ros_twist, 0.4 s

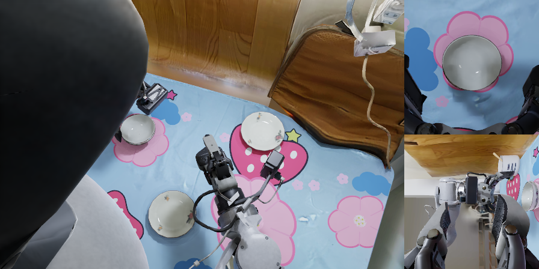R 360 57 209, 42 91 0, 0 0 -100, 52. L 321 257 88, 3 -46 -89, -98 -18 5, 119. Camera 116 -173 950, 30 31 -90, 71 -70 0

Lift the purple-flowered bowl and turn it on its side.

right_twist: {linear: {x: 0.000, y: 0.000, z: 0.000}, angular: {x: 0.00, y: 0.00, z: 0.00}}
right_gripper: {position: 0.051}
left_twist: {linear: {x: -0.001, y: -0.001, z: -0.031}, angular: {x: 0.01, y: -0.01, z: -0.02}}
left_gripper: {position: 0.120}
